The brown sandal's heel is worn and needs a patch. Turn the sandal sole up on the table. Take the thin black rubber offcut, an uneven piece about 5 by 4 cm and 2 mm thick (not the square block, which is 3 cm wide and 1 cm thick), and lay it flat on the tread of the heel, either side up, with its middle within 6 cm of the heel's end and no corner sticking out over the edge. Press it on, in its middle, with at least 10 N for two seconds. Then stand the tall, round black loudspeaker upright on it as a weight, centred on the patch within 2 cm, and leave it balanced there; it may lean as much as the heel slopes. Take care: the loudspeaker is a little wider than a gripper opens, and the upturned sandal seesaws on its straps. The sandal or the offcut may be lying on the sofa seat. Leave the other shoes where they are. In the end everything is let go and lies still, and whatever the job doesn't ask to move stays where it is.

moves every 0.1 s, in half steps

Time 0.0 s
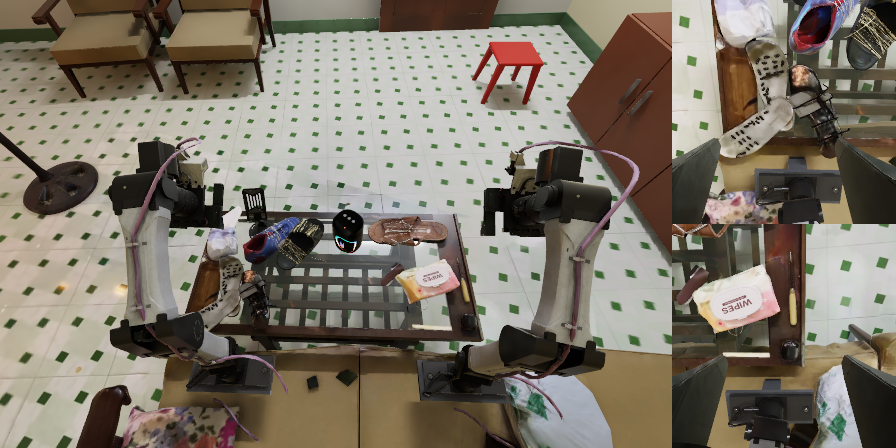C556 R594659348502587550600500495087 L416661356500587550600502497087

R496510513500490500500 L520516485499512504500
R492522526500478498500 L542532467497526507500
R490526530500474498500 L543526465499528508500
R485530537498470500500 L547518461503532510500
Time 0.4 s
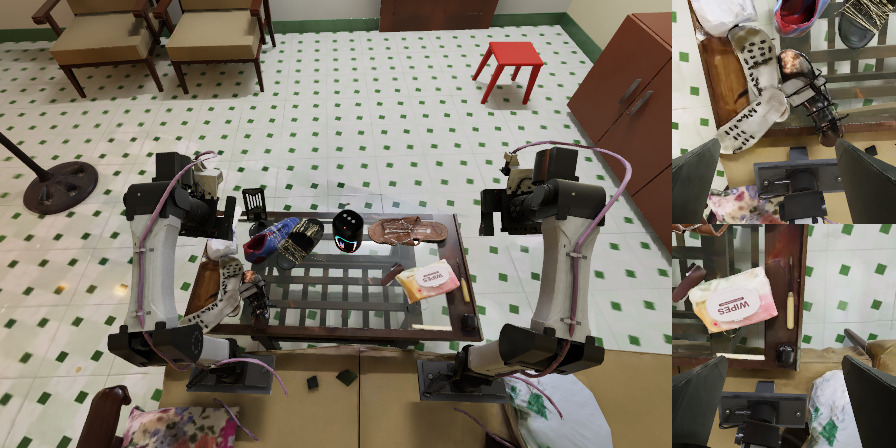C556 R594662350500587549600499502087 L422667352504589545599502486087

R480530541500464500500 L549522460504534512500
R479528537500466500500 L543522463502532512500
R477530538500464500500 L541524466502532512495
R478530540500464500500 L545528463504534512495
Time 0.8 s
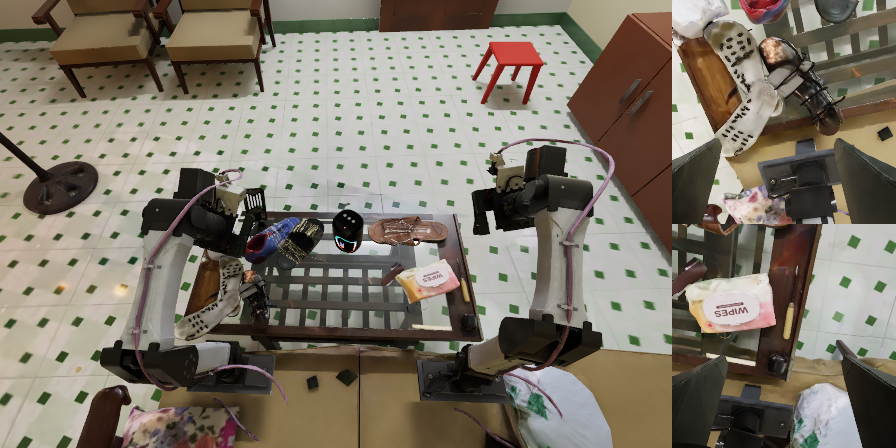C556 R592666356493587548598498517087 L431673345509591542594506468084

R479528537500466500500 L539526466504530512500
R479530537500466500500 L541526466504530512500
R478530540502464500500 L545530465502532512500
R477526536502466500500 L540526468501528510500
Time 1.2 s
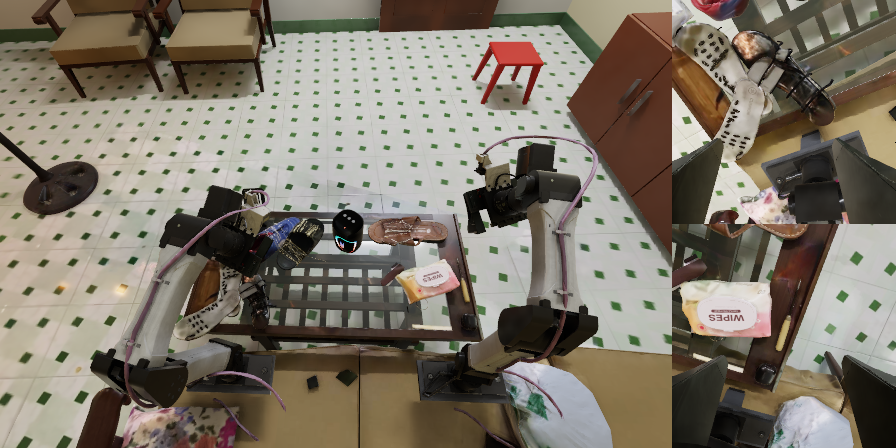C556 R591671361487588546595497532087 L440679338512592537586509450083

R477530538500464500500 L540526468503528510500
R478532542500462500500 L543528465503530510500
R478528540502466502500 L539526466503526508500
R478526542502464502500 L542528467501526508495
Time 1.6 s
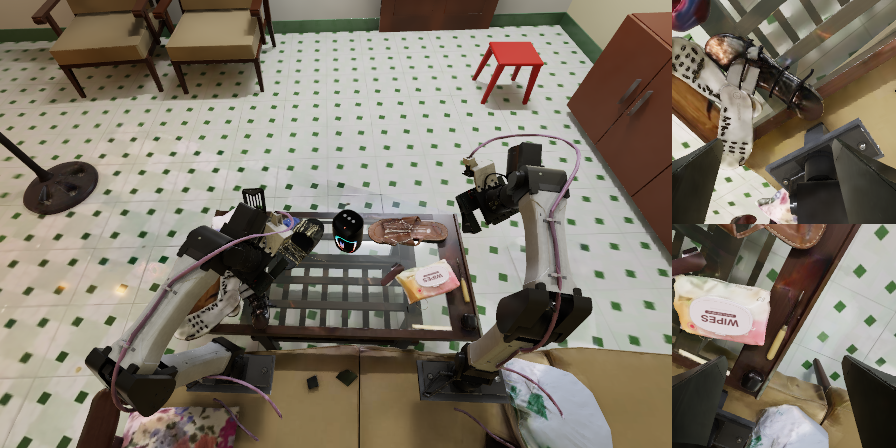C556 R589677366481589541589498546087 L448685331514593533574512434082

R476522542504462501500 L546532467501526508495
R478518542504466501500 L542528469503524508500
R476516544506464501500 L542528467503524508500
R475512548510462500500 L545530465503526506500
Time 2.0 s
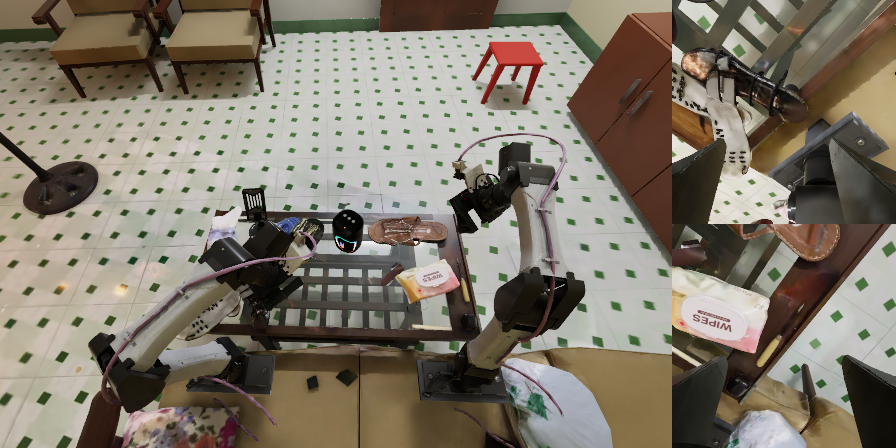C556 R588682370475590535581499559087 L456692325514595528560514421078

R477508546510466500500 L540526470503522506500
R477512548508466501500 L544530469501522506500
R477514550508464501500 L550534468499526508500
R476514544506466501500 L544536471499524508500
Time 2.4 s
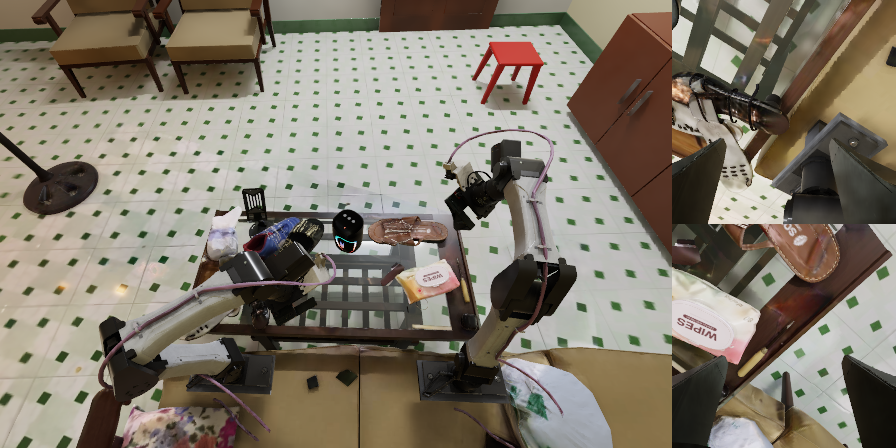C556 R586685376471590532572498569087 L463696319516596525547515413078

R476518542506464501500 L544538467499524508494
R476518542504462501500 L549538464499528508494
R475514538505466503500 L544534469497524509500
R476518540505464503500 L546536467497526509500
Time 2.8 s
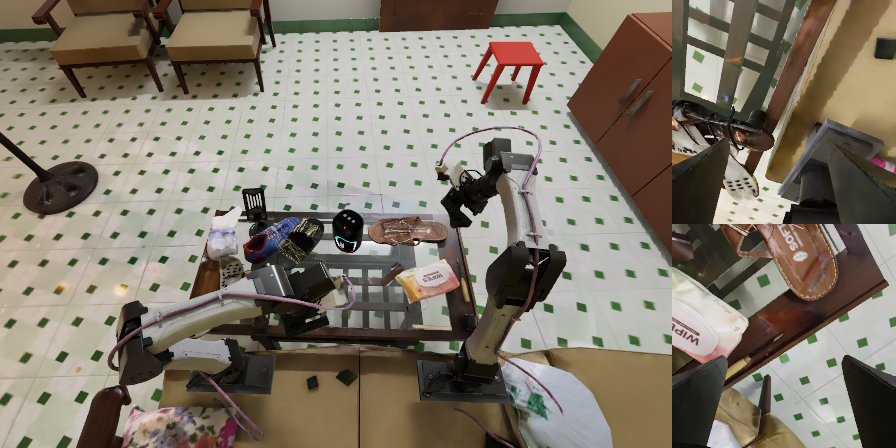C556 R585691382467591526559498581087 L471704312514597520529515405073

R474518542507464503500 L551538464497528507500
R474516540507466503500 L546534467497526507500
R473522538505464503500 L545538465497528509500
R473528538504462501500 L553540460495532509500
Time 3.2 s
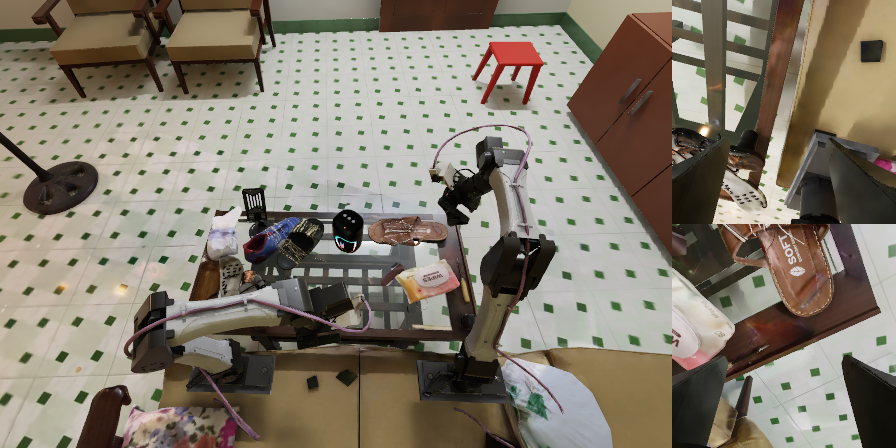C556 R583695387463591520546498589087 L479710307512598516513514402073

R475526538505466503500 L547536463495532507500
R477536534503466504500 L551536460495532507495
R477542534503464504500 L559534459495536505495
R476540530503468504500 L557530461495532505500
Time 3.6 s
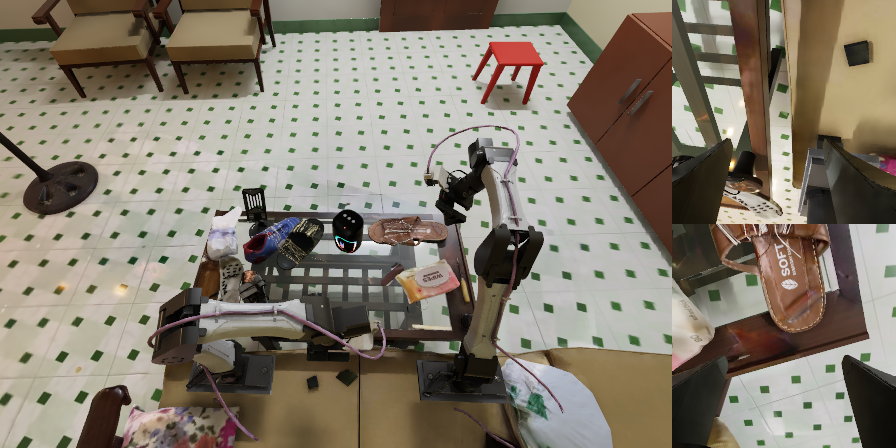C556 R582702391461591514531499595087 L485718300506599512495513401068

R476550530502466502500 L563526462494534501500
R476558530502464502500 L575524460494536499500
R478554526503466504500 L569522463494534499500
R479562523501466504500 L561534465492534499500
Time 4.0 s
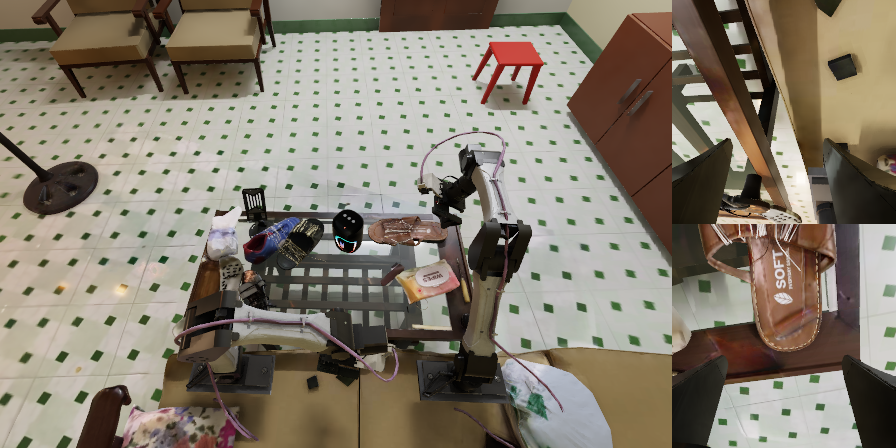C556 R581712395460592506517500599087 L492725295503600509478509403068

R480564525501464504500 L560544467492534499500
R479558523501468504500 L556542467492532499500
R478538517501476504500 L548552471492532501500
R481514511503486504500 L547558475492530499500
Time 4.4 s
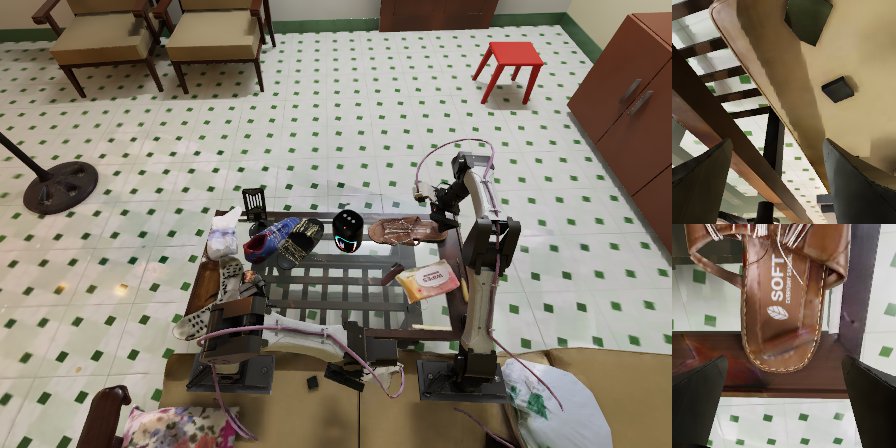C556 R580721397460591499504503600087 L498735291501600506464506407068

R483496511507492503500 L543562477492530499500
R485494508505494503500 L532542481494524501500
R485494506503496504500 L526536484494520501500
R485494508505496503500 L528534486495518497500
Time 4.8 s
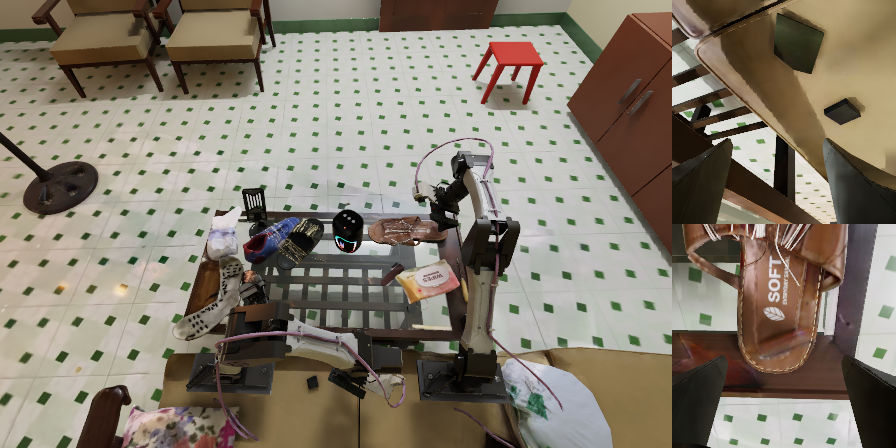C556 R580720398460591499502501600087 L500744289499600504454503411068

R486498504 L528534486495518497500
R490502501 L522530485496516499500
R496502499 L518526487494514501500
L518522487494512499500
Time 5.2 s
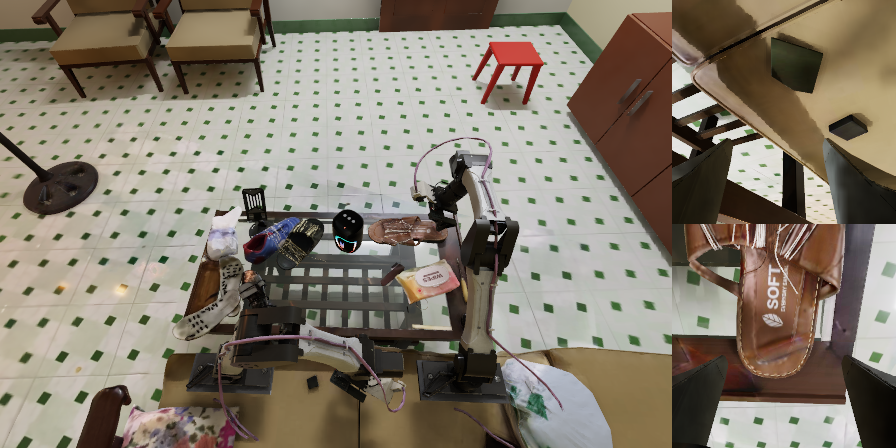C556 R578720398458591500501501600087 L501749289498600503449501414068

L521520489496510499500
L523516489495510497500
L520518487495510497500
L522516487495510497500
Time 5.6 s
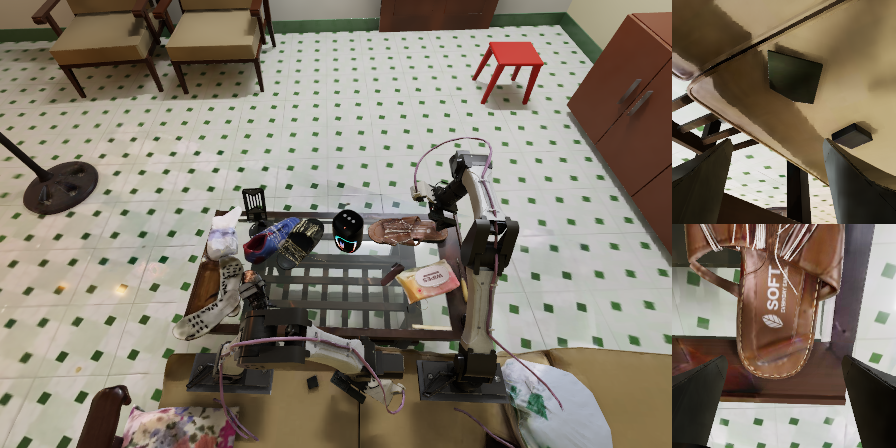C556 R578720398458591500501501600087 L502752288497600502446501416068

L520512487495508497500
L519506489495506497500
L521502491495504495500
L521500491495504495500
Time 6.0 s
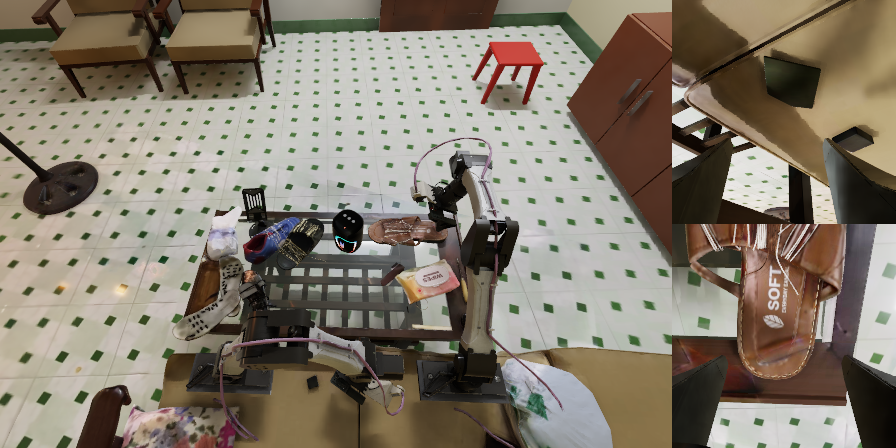C556 R578720398458591499501501600087 L502753288497600502445500417068

L519500491497504496500
L519500491
L519498491
L513498494
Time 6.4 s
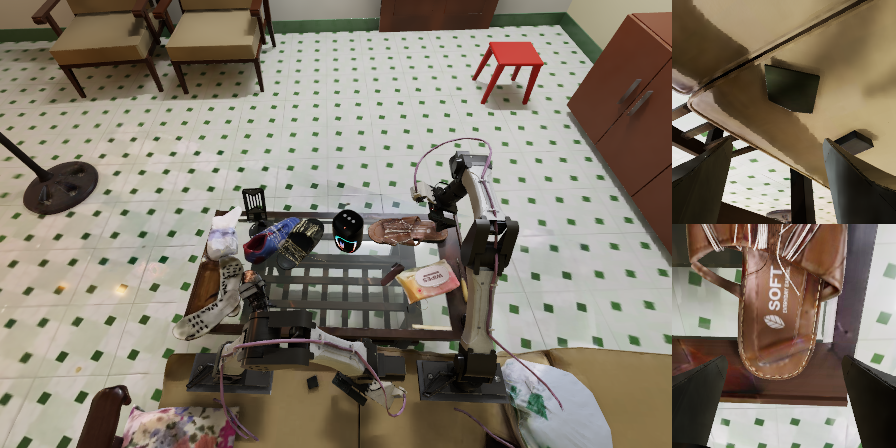C556 R578720397458591499501501600087 L503753287497600501444500417068

L508498497
L504500499
hold
hold
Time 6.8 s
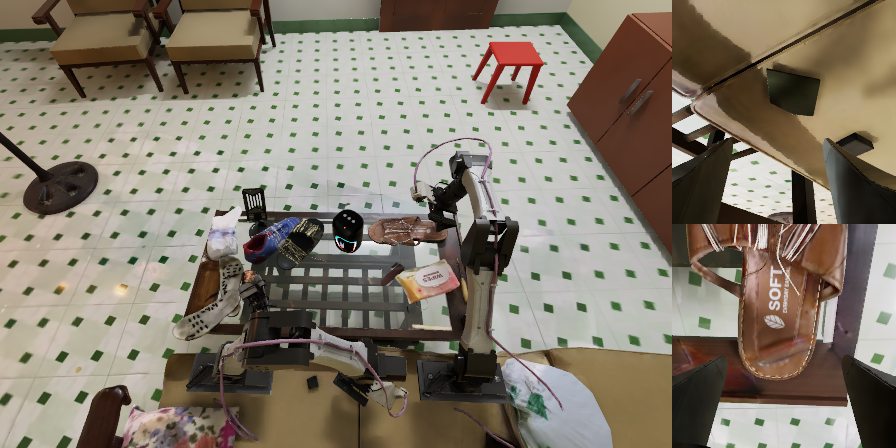C556 R578720397458591499501501600087 L504753287498600501443500418068

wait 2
R502506500 L500502498
R502512498500504500500 L500504498
R502512498 L500506498
R503504495500506500500 L500506498
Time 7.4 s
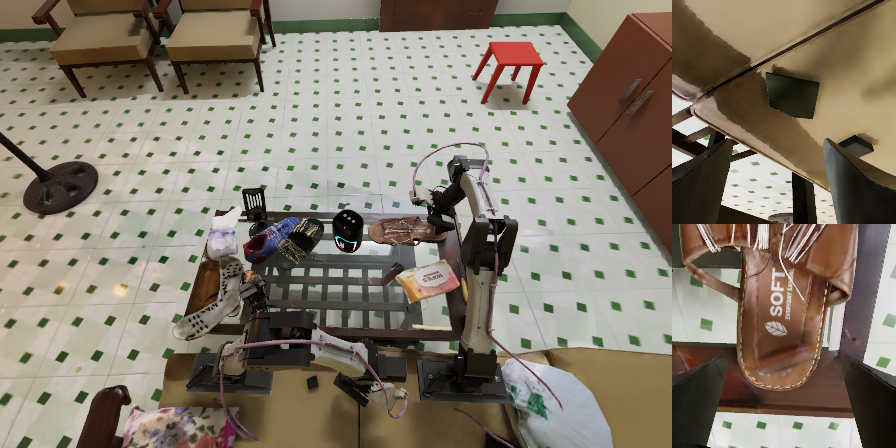C556 R578725397458591497501503600087 L504753287498600501443500418068

R504494499504508499500 L498506498
R504492497504508499500 L499506496
R504484497504510499500 L499506496500500500500
R504476501506510499500 L497506496
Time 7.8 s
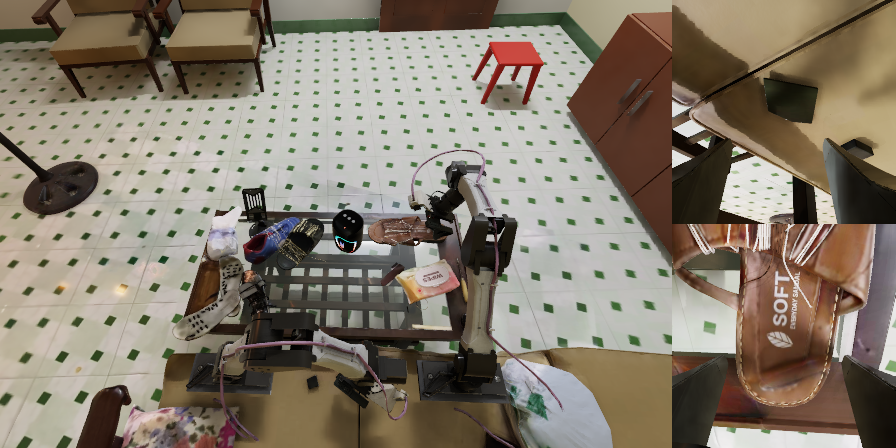C556 R578730396458591496502505600087 L505754286499600501442500418068

R505470503508510499500 L496506499
R505474503508508499500 L496506499
R505476503506508499500 L494508499500500500500
R505480503506508499500 L493508497
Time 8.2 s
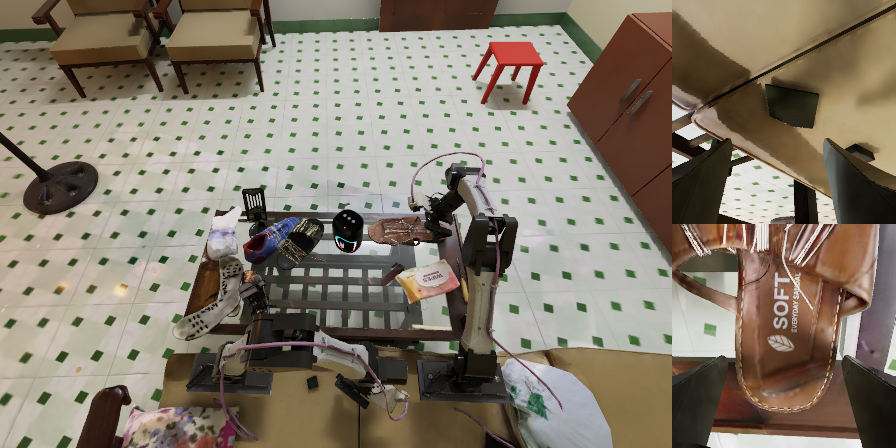C556 R578732395458591497504505600087 L506755286500600501442501418068

R505482503506508499500 L490510498
R504482501506508499500 L485512496
R505480503508508499500 L486512498499500506500
R505478505508508499500 L483512496
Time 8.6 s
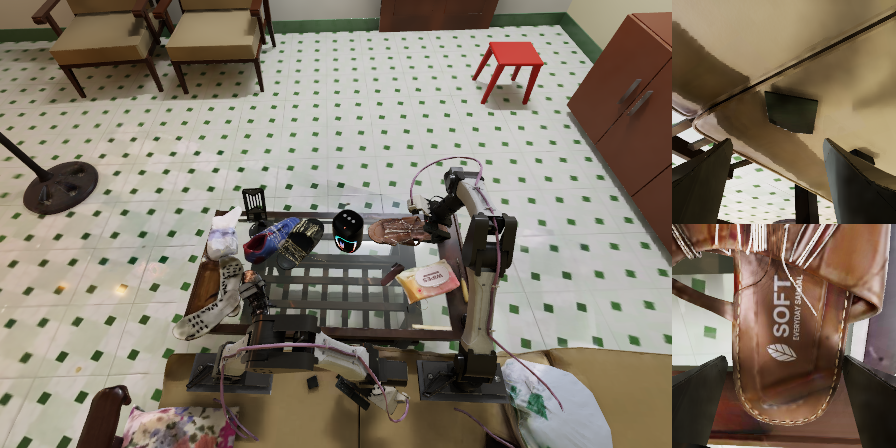C556 R578736395458591498505505600087 L506756285500600501442501419068

R505476505506508499500 L486512498501500504500
R505478505506506499500 L488508498
R505480507508506499500 L488510498
R505484505506506499500 L484512498501502504500
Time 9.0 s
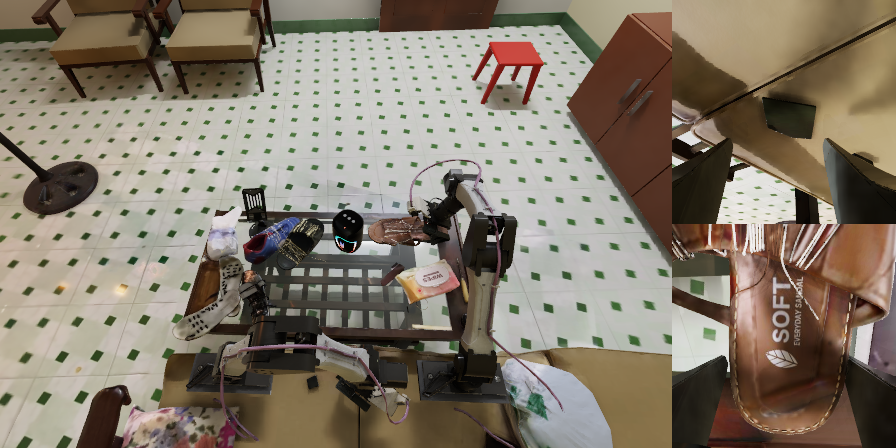C556 R578737395458591498506505600087 L507757284501600500441501419068

R500500500500500500500 L500500500500500500500
L500500500
hold
hold
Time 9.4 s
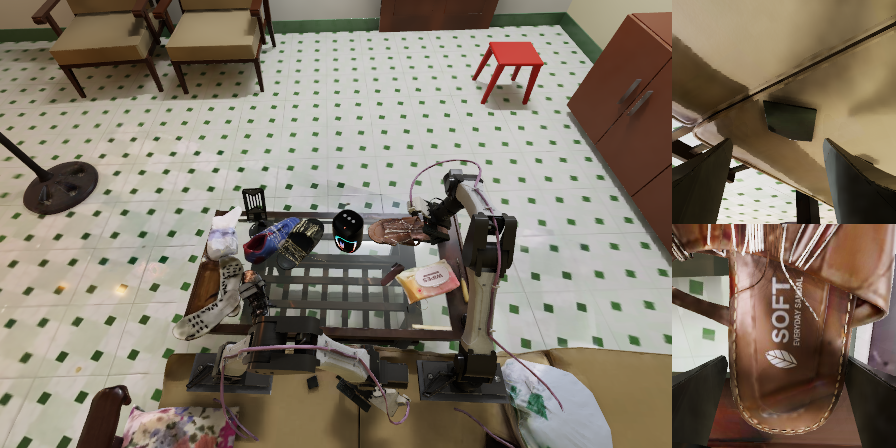C556 R578737395458591498506505600087 L507757284502600500441501419068

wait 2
L494504499
L490510498500500502500
L485514496501502504500
L481518497
L477520497501502506500
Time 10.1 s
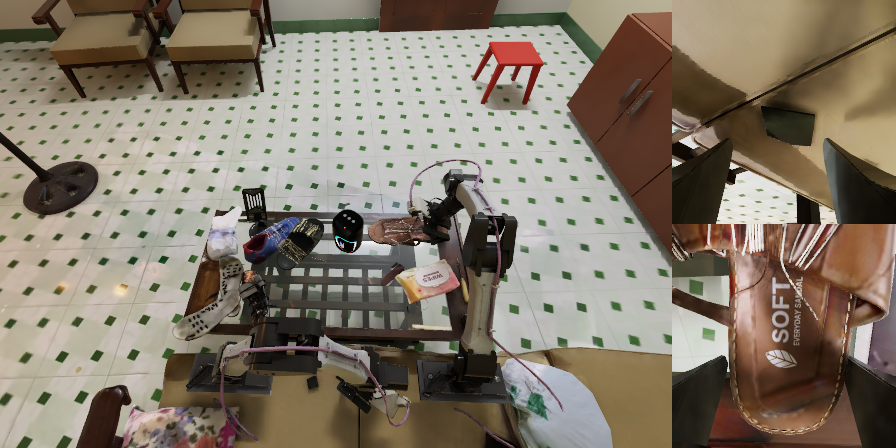C556 R578737395458591498506505600087 L508758283502600500440501420068

L475520498501502508500
L471522498501502508500
L474524500501500506500
L476522502
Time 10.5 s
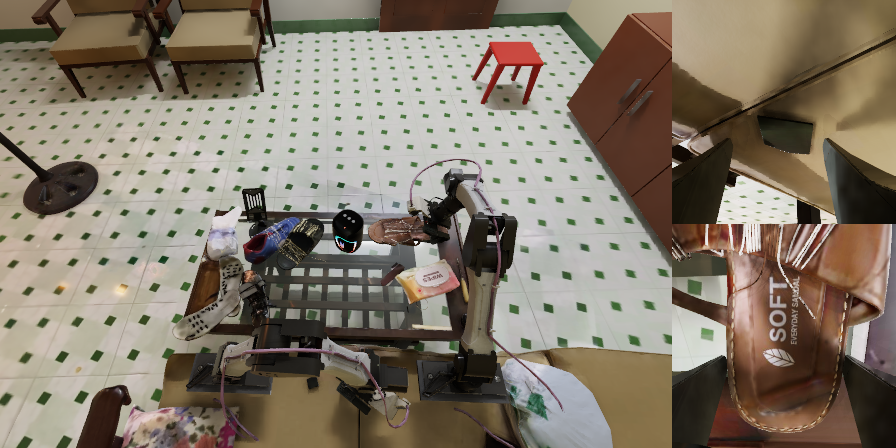C556 R578737395458591499506504600087 L508760283502600500440501420068

L474522502501500508500
L474524502501500508500
L476524502501500506500
L478522503
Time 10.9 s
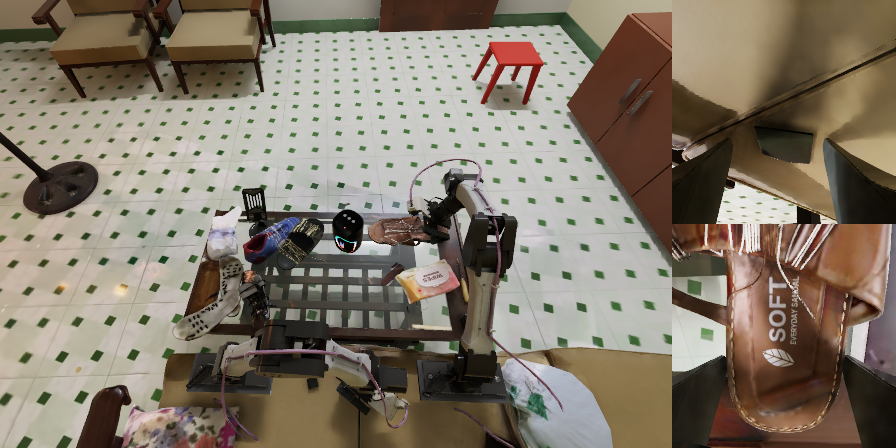C556 R578737395458591499506504600087 L507762283501600500440501420068

L476520504
L472522502501500508500
L500500500500500500500
hold
L500498500
hold
L486502502501496504500
L474504504501492506500
L474504504501492506500
L474504504501492506500
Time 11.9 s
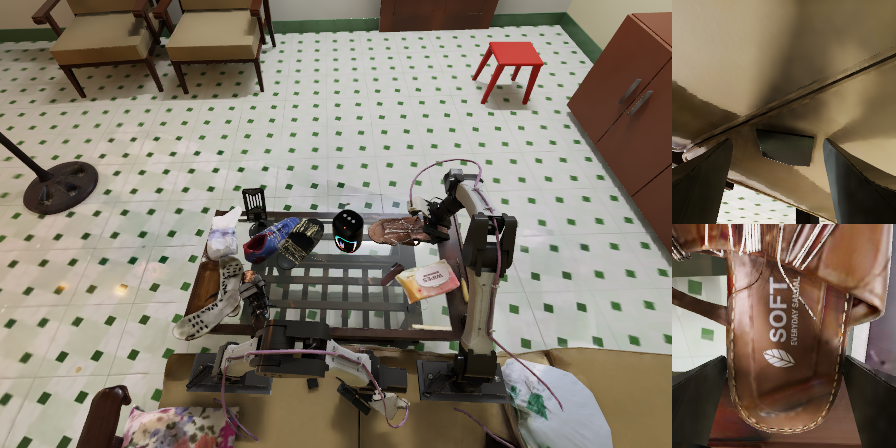C556 R578737395458591499506504600087 L508763283502600500440501420068

R500500500502500500495 L474504504501494506495
R500500500500500500495 L474504504501496506495
R500500500500500500491 L474504504501496506491
R500500500500500500491 L474504504501496506491
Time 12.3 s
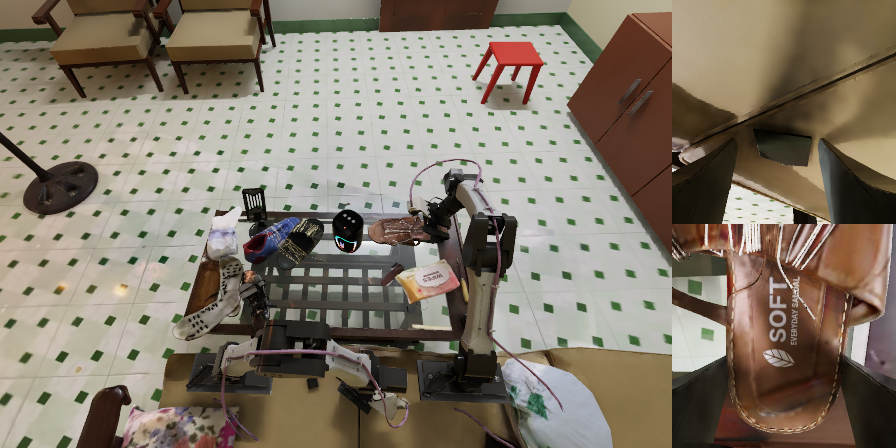C556 R578737395458591499506504600079 L507763282501600500441500419059

R500500500500500500491 L477504506501496506491
R500500500500500500491 L481504507503498504491
R500500500500500500491 L483504507503498504491
R500500500500500500491 L485504506503498504491
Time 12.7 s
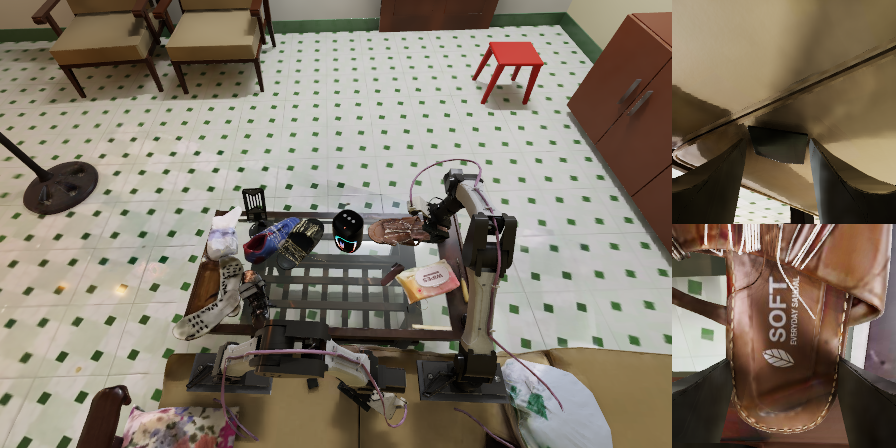C556 R578737395458591499506504600072 L506763282500600500442500419046

R500500500500500500491 L487504506503498504491
R500500500500500500495 L489504506502500502491
R500500500500500500495 L491504505502500502491
R500500500500500500495 L491504505502500502491
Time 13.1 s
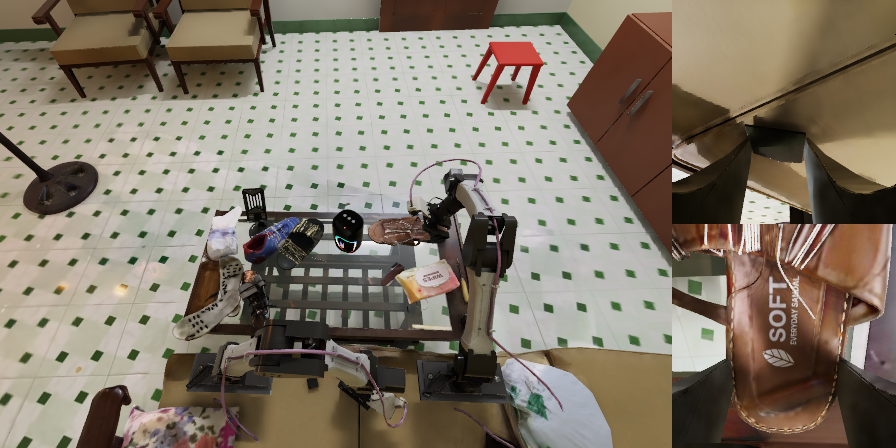C556 R578737395458591499506504600072 L506763282500600500442500419039

R500500500500500500506 L491504505500500502495
L491504505500500502495
L490504503502500502495
L492504501502500502506
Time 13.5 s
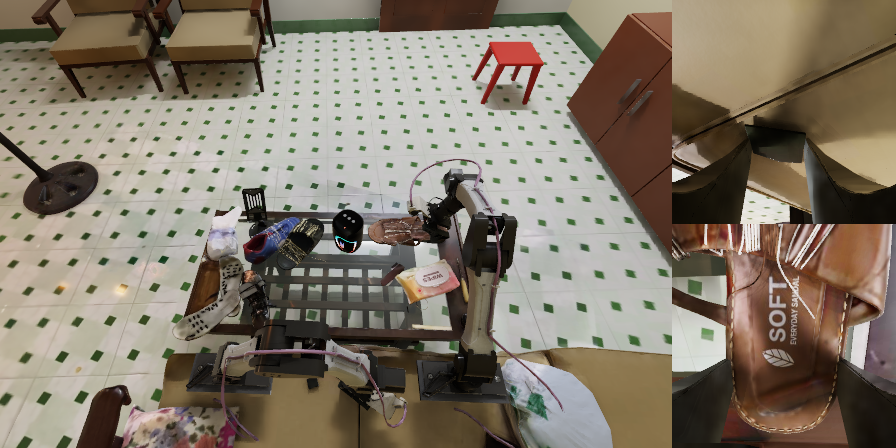C556 R578737395458591499506504600072 L506763282500600500442500419039

L490504503
L491504505
R502482500504504501500 L491490505
R504466499506508501500 L491476505
R497430480506518511500 L493434505
R491396465509526519500 L501394504
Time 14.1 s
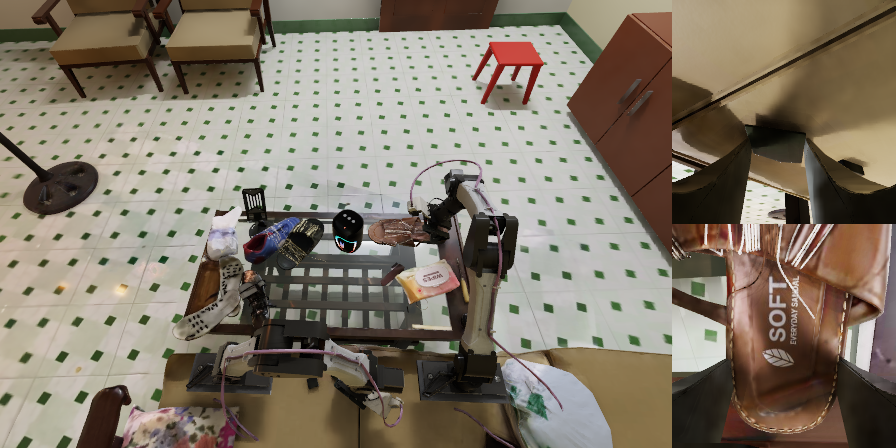C556 R578736393457590499509506599072 L501759283493600501442496419039

R483362456512536528500 L525360502500500488500
R476338463519540536500 L541350502499500482500
R466336465520542539500 L537354507499498480500
R460344465518542542500 L524360511499496482500
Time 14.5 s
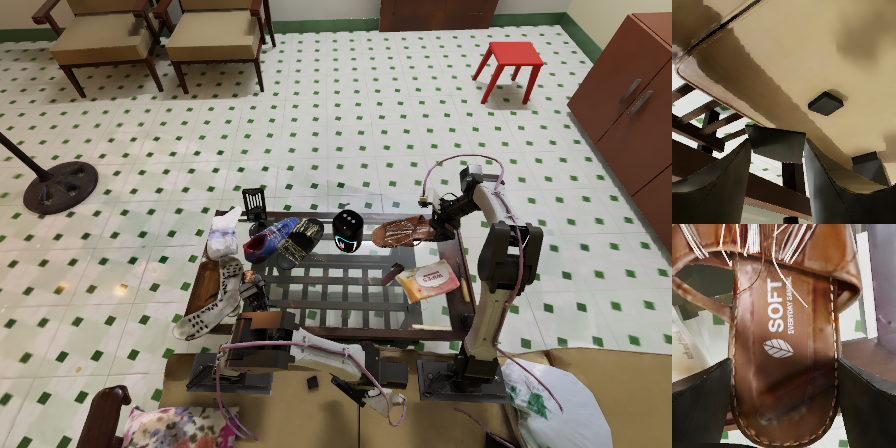C556 R576717386447584513526501596072 L499739283492600501442496419039

R458352464517540544500 L501372520499494482500
R458356462517538544500 L489382532499490482500
R465352457514530542500 L464394546500486484500
R470348450514524540500 L447404552500486486500
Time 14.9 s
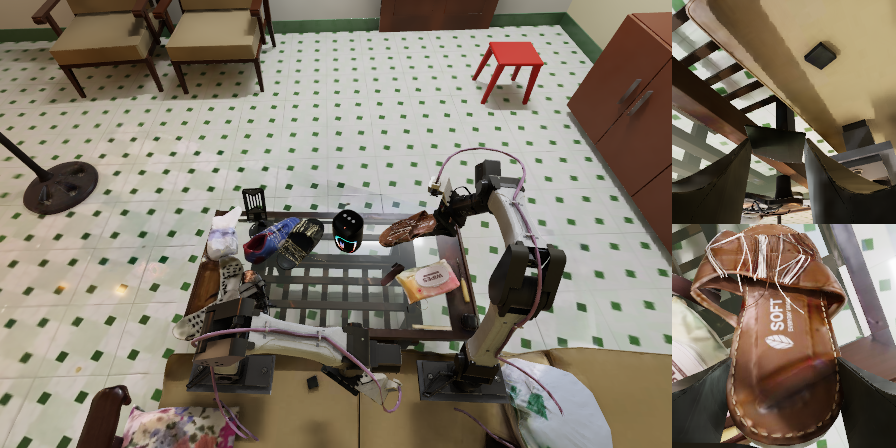C556 R571698381438573530543500590072 L493722288495600500447498415039

R476360447514514536500 L439424552500488488500
R479372442511506531500 L436440546501490492500
R480384446510500527500 L439450541501492494500
R478390447515498522500 L462466528
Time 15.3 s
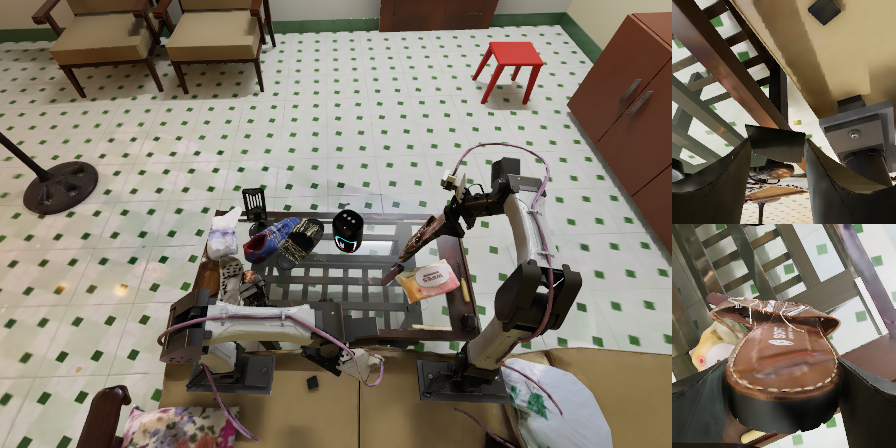C556 R570685372431566531547507588072 L483712295497600500455499411039

R475388443521498517500 L484478517
R475396443522498515500 L495488509
R468414432520496511500 L497492507
R464438422515496508500 L497492507
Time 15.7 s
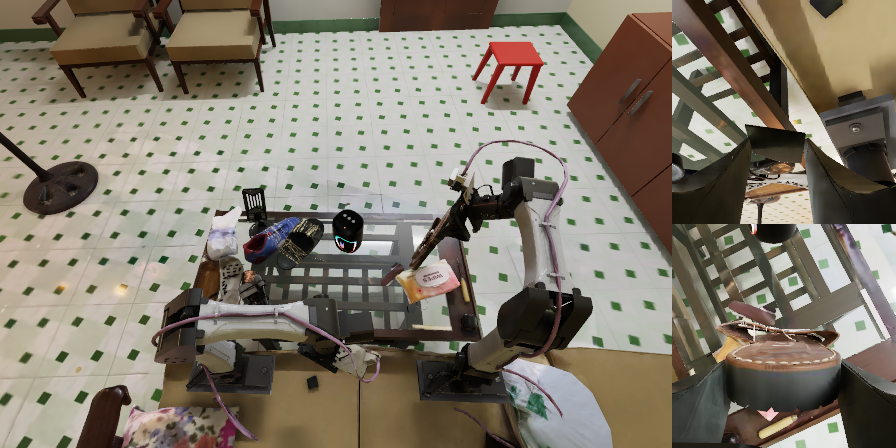C556 R567675364429562535546503589071 L482711296498600500454499411040

R463456413509498507500 L497490507
R456468409505498503500 L499492506
R448480407500498502500 L501494504
R445490405496500499500 L500496502
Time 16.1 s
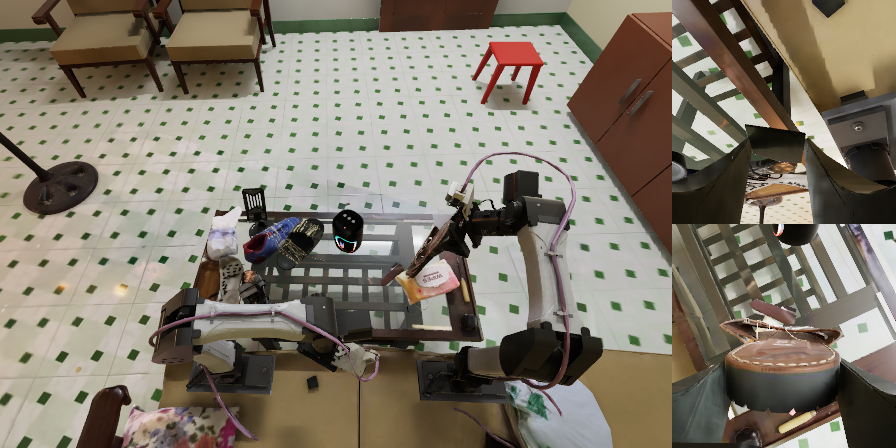C556 R562671351430562535544499590071 L482711296500600500454500411040

R444500411491502493500
R443508417488504490500
R446514425488506488500
R447520431485510484500
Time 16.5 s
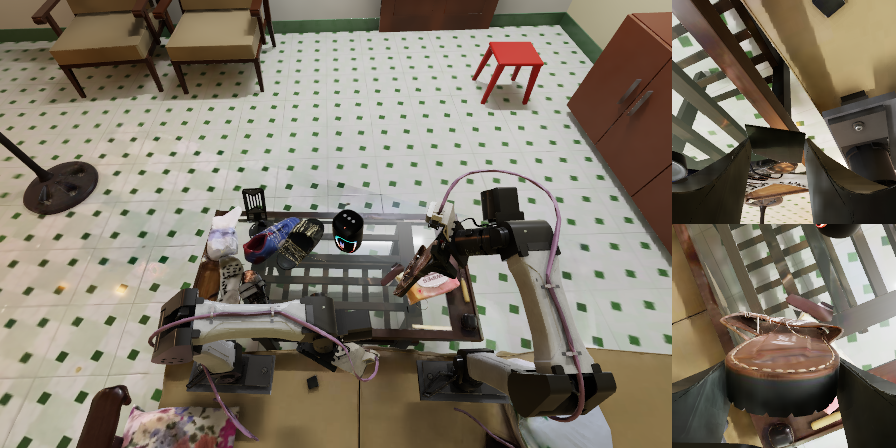C556 R552673338433568529541501591071 L482711296500600500454500411040

R447520441487512480500
R450520447489514477500
R470514464493516483500
R480510475496518486500
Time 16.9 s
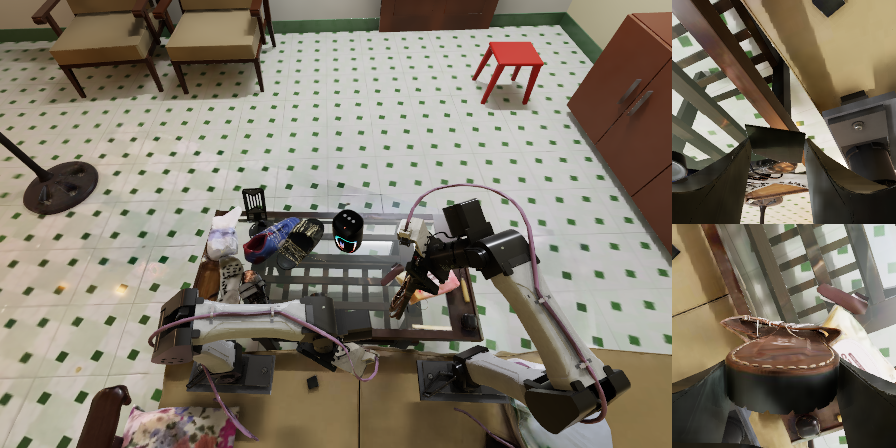C556 R543677329441578523540503592071 L482711296500600500454500411040

R481506481498518488500
R477506479500514490506
R481504483499512492500
R486504488501512492500
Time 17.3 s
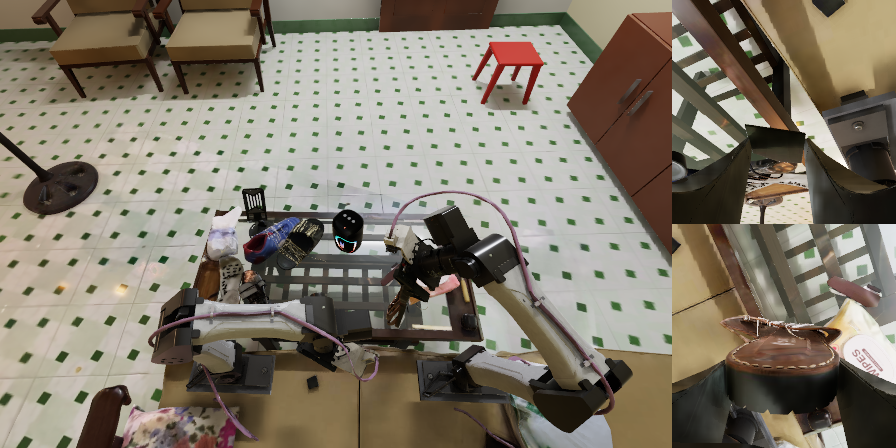C556 R538679325447582522542502591070 L482711296500600500454500411040

R489502492501510494500
R489502494501510496500
R489500496501508496500
R489500496501508496500
